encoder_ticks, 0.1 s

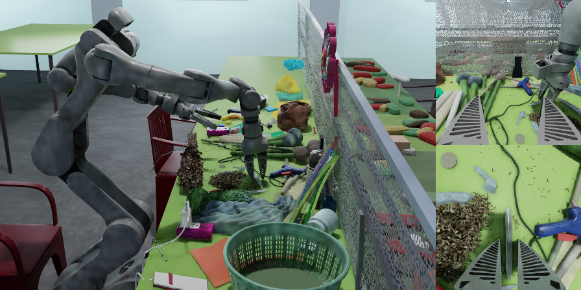R joints 28 -6 -99 -78 14 -55 56, 519 83 20, 12 7 -99, 96 25 13, 33. L joints 126 -17 -5 -163 6 16 -20, 341 246 190, 93 -3 -36, -3 -100 -1, 119. Camera 546 -1769 827, -9 93 -34, 100 10 0
2366,1982,918,1163,2203,1417,2683,33,3487,1859,1988,193,2116,2228,1822,119

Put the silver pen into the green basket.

2359,1985,912,1170,2198,1426,2678,33,3487,1859,1988,193,2116,2228,1822,119
